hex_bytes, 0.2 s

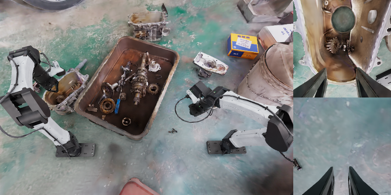R 253 852 358, -17 98 10, 88 11 46, 23. L -496 750 452, 0 100 -1, 82 -1 -57, 44. Camera 928, 0 88 47, 100 0 0

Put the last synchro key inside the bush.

7FB67182A85483A50EC358008008008008008008EC
